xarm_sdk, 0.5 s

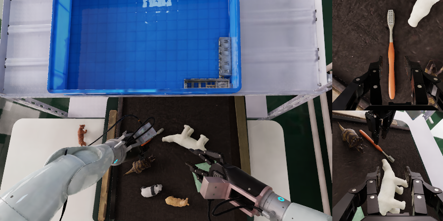R 458 0 210, 39 73 -56, 90 -17 39, 40. L 508 179 83, 24 -15 -96, -76 -64 -8, 36. Camera 446 8 895, 23 11 -97, 7 -99 -10
right.set_servo_cartesian([458.4, 0.2, 209.7, 144.9, -46.8, 106.1])
right.set_gripper_position(351)
left.set_servo_cartesian([508.4, 179.2, 83.2, -175.0, -15.6, -51.4])
left.set_gripper_position(309)

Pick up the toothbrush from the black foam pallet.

right.set_servo_cartesian([458.6, 0.1, 209.5, 144.9, -46.7, 106.2])
right.set_gripper_position(344)
left.set_servo_cartesian([510.4, 177.8, 69.6, -174.9, -15.8, -51.4])
left.set_gripper_position(298)
